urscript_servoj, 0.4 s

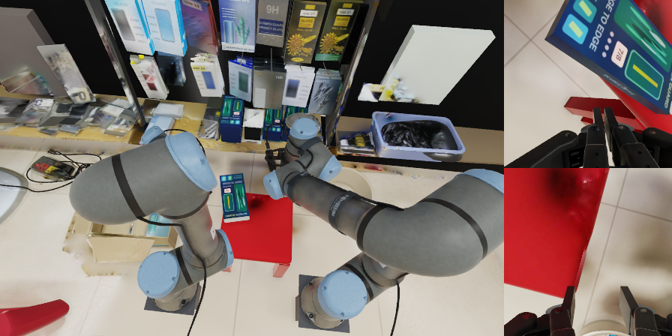R joints -54 -91 -128 -51 95 -69, 399 -96 383, -5 7 -100, 97 25 -3, 42. L joints -58 -96 -132 -73 68 81, 346 195 340, -22 -57 -79, -63 -54 56, 5. Camera -127 3 1320, 52 3 -85, 10 -99 3
servoj([-0.9399, -1.5935, -2.2351, -0.8829, 1.6614, -1.2042]) # right
rq_move(133) # right
servoj([-1.0127, -1.6800, -2.2987, -1.2817, 1.1902, 1.4174]) # left
rq_move(241) # left

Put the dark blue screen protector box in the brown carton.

servoj([-1.2255, -1.5654, -2.1650, -0.9946, 1.6164, -1.4903]) # right
servoj([-0.9131, -1.7156, -2.3417, -1.1904, 1.0844, 2.2681]) # left
rq_move(192) # left
